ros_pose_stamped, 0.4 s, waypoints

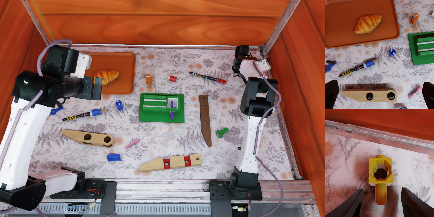R 541 -484 21, 19 -68 -71, -97 -26 -1, 44. L 274 239 332, 58 -9 -81, -16 -99 -1, 90. Camera -146 5 957, 48 -2 -88, 0 -100 3
right_pose: {position: {x: 0.5405, y: -0.4841, z: 0.0212}, orientation: {x: 0.733, y: -0.563, z: 0.305, w: 0.229}}
right_gripper: {position: 0.0444}
left_pose: {position: {x: 0.2744, y: 0.2394, z: 0.3316}, orientation: {x: 0.949, y: -0.076, z: 0.307, w: 0.021}}
left_gripper: {position: 0.0901}

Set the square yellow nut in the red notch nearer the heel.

right_pose: {position: {x: 0.5396, y: -0.4839, z: 0.0262}, orientation: {x: 0.734, y: -0.561, z: 0.308, w: 0.227}}
right_gripper: {position: 0.0000}
left_pose: {position: {x: 0.2745, y: 0.2391, z: 0.3317}, orientation: {x: 0.947, y: -0.075, z: 0.313, w: 0.018}}
